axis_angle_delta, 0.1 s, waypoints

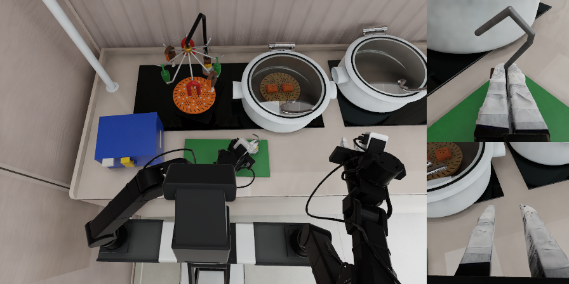R 262 -404 241, 87 -24 -42, -26 -96 0, 28. L 310 -159 85, 70 -69 -21, -70 -71 0, 4. Camera 9 -31 844, 37 2 -93, 3 -100 -1

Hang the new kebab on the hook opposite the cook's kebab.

right position: -0.1 -0.1 0.1; rotation: -0.71 -0.14 0.69 0.6; gripper: 2.8
left position: 0.0 0.1 1.7; rotation: 0.59 0.01 0.81 0.4; gripper: 0.0
